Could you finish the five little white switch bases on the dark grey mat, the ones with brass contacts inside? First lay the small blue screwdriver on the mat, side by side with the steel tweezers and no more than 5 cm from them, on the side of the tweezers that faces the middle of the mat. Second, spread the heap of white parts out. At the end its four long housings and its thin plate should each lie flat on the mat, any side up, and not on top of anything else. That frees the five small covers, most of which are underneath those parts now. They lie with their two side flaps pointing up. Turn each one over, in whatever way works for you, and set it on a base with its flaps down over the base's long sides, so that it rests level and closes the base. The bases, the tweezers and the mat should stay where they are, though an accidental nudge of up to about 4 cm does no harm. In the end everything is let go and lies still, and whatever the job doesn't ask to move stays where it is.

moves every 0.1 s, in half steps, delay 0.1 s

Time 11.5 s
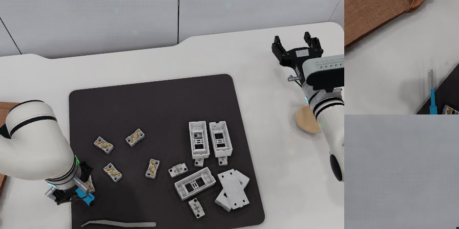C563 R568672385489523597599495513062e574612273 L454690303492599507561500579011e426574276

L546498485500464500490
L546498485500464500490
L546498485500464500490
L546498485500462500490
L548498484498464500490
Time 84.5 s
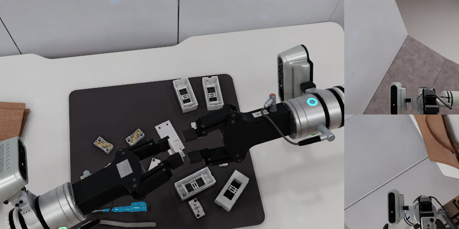C563 R507625299404509473521587455035e605595276 L502625299589490544534450420035e403593242

R509554475519494479500 L481554521490496527490
R496562471521494478500 L486558526490498528490
R493546474516496483500 L491542521493498521490
R492546478516496483500 L493544521493498521490
R492558472519496478500 L493554525490498527490
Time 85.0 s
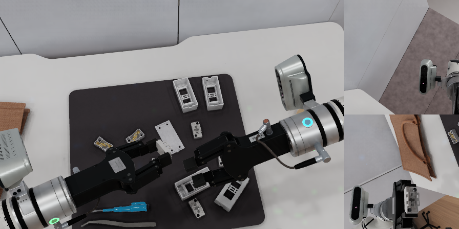C563 R507637293408528471537588470035e609592275 L498638304588511547546453425035e401587243

R493546476516496483500 L493544521493498521490
R498546481518494481500 L488544520493498523490
R498560479523494476500 L480558524489496530490
R497536485517494485500 L484538517493496521490
R500534492517494485500 L481534514494498519490
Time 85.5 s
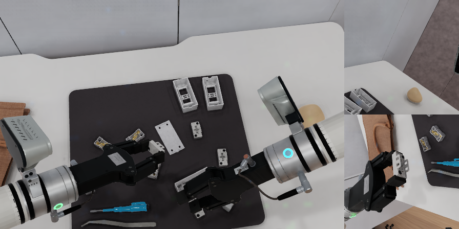C563 R506651286417548473553584487035e611588275 L494651309581534547558459430035e401582248

R504554489522494476500 L468548516490498527490
R502532490516494483500 L474534515493498521490
R500528498519494486500 L475534513493498521490
R504550493523494478500 L466548515490496528490
R500532492517494485500 L473534513493498521490
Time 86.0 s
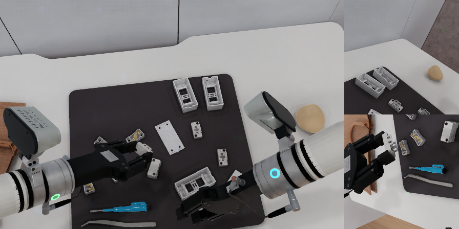C563 R507663282428566477567574501035e609583279 L487661313571553546567466434035e401578251

R497520503521494486500 L473530511494498519490
R508538502523492476500 L460546514490496528490
R500518502519490488500 L471532512493498521490
R495510515523490489500 L469524510494500519490
R513526499518492481500 L449534509490496528490
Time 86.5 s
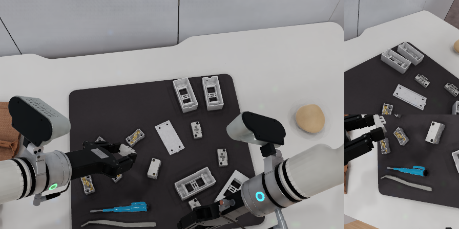C563 R510672280441579485578561513035e601574288 L479670315558569543574476438035e404573257

R489502512524484491500 L461522512493498521490
R481494510516490499500e514528491 L491502504499500506490
R515526497514494485500 L472512504497500516490
R522538494518494475500 L443528506490496528490
R508524491516494485500 L459518508493498521490
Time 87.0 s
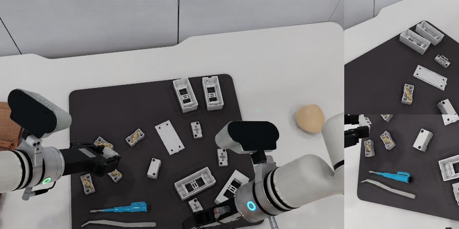C563 R511676282452588495584547527035e595573292 L470676316544581539579485441035e407568262

R508518490513494486500 L467512511496500518490
R511516498514494483500 L460520506494498519490
R507514497514494485500 L459518510493498521490
R498506500508496491500 L483508504497500512490
R504506501510494490500 L489506506498500510490
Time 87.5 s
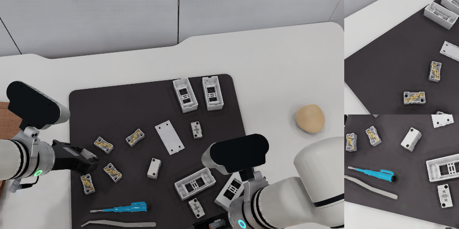C563 R514681282465594504588531535035e590580292 L459681318529589535582496443035e414562270

R509506506516494485500 L484512501496500509490
R507504504516492485500 L481510504496500509490
R500502500510494492500 L491504504
R504504501510496490500
R509506504514496485500
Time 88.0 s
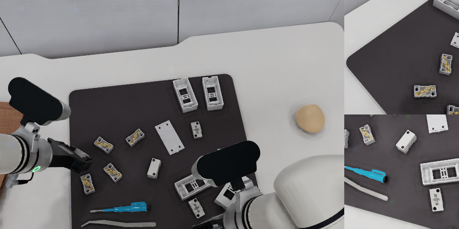C563 R516682284475596514590517541035e582583293 L456682319523591533583499444035e418559273

R505504503516492483500
R500502500510494490500
R500502500508494491500
R507504506511496488500
R503502503508498493500
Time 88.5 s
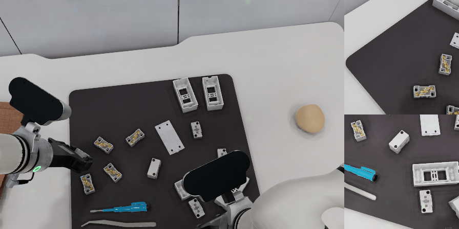C563 R519683285486596523589502545035e574585294 L456682319524591533583499444035e419559273

hold
hold
hold
hold
L508506510
L516512522
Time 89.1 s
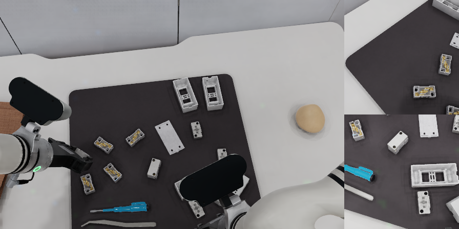C563 R519683285487596525589500546035e571586293 L456683319523591533583499444035e420560274

L529518535
L535522544
L534522540
L530520533502506502490
L517518516
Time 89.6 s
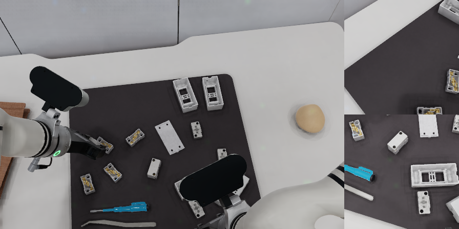C563 R519683285487596525589500546035e571586293 L461688328523591533583499444035e434562281

L511512506
L502512500
L500512500
L500512498
L500510498
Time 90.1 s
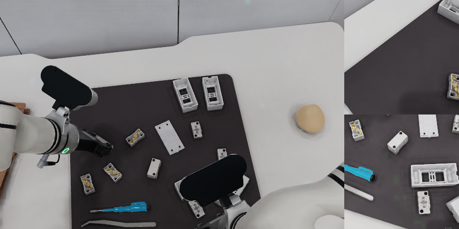C563 R519683285487596525589500546035e571586293 L463691330523591533582500443035e439565282

L498510498
L498508498
R493510515504500501500 L500506500
R483520529507500504500 L502502502
R480530537509500504500 L503500503
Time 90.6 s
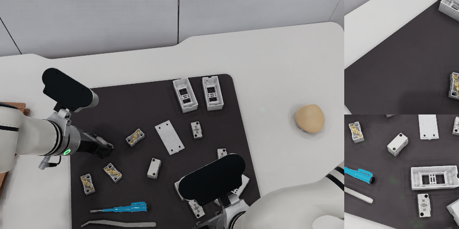C563 R518685287486595527589500546035e571586293 L463692330523591533582500443035e440567282

R483532533509500504500 L503500503
R484528527507500504500
R489516514
R494516509 L498500502
R494520509502500502500
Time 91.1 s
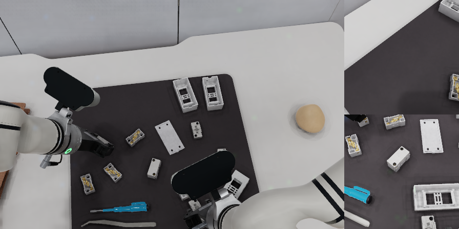C563 R514691294484593532589499546035e570590291 L464692330523591533582500443035e441567282

R496520509 L497500503
R497516505
R497510503
R499512504 L500500502
R500514502 L502500502
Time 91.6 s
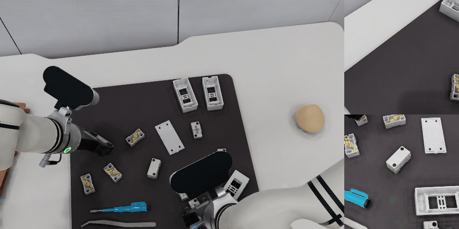C563 R513694295483593533589500546035e569592290 L464692331523592533582500443035e442567283

R500510502
L502502502
L502504502
L503504503
L504504501
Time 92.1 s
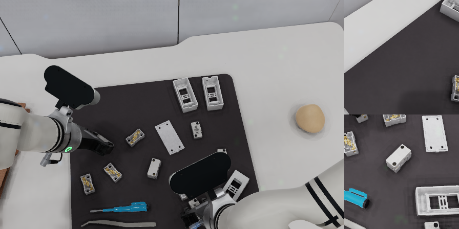C563 R513696296483593533589500546035e569593290 L464693331523591533582500443035e443568283

hold
L502502502
R500500498500500500465
R500500498500500500465
R500500500502500500478
